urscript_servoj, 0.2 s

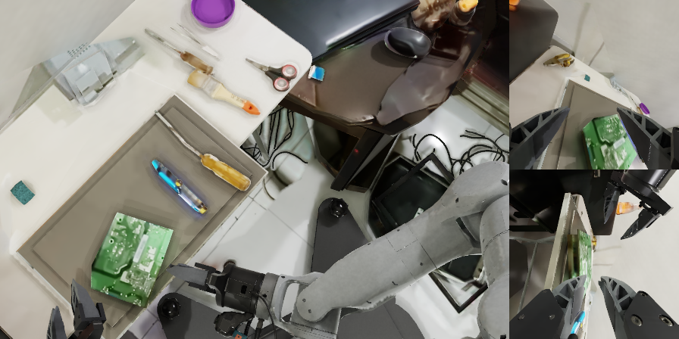R joints -56 -57 -14 -112 -46 44 -16, 284 135 195, 65 74 -15, 10 10 99, 25. L joints 140 -93 -118 -136 -55 28 -6, 308 311 233, 93 -1 -37, 23 -76 61, 74. Camera 163 42 1068, 24 -12 -96, -44 -90 0
servoj([-0.9823, -0.9924, -0.2388, -1.9504, -0.8059, 0.7615, -0.2840]) # right
rq_move(174) # right
servoj([2.4500, -1.6174, -2.0573, -2.3690, -0.9525, 0.4853, -0.0996]) # left
rq_move(16) # left

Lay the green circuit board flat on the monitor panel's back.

servoj([-0.9680, -0.9289, -0.2089, -2.0407, -0.8473, 0.7517, -0.2222]) # right
rq_move(157) # right
rq_move(17) # left
